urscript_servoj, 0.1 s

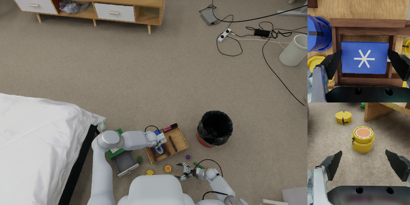R joints -59 51 -7 58 13 33 -45, 293 -162 43, 23 83 -50, 96 -27 0, 85. L joints -22 -83 102 -71 -91 30 1, 464 -45 120, 10 -24 -97, -92 -38 0, 86. Camera 46 -5 1562, 50 0 -87, -3 -100 -1
servoj([-1.0319, 0.8825, -0.1296, 1.0201, 0.2294, 0.5783, -0.7889]) # right
rq_move(40) # right
servoj([-0.3759, -1.4437, 1.7862, -1.2463, -1.5804, 0.5179, 0.0132]) # left
rq_move(38) # left

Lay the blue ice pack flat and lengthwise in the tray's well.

rq_move(38) # right
servoj([-0.3610, -1.4495, 1.7913, -1.2315, -1.5749, 0.5106, 0.0145]) # left
rq_move(140) # left
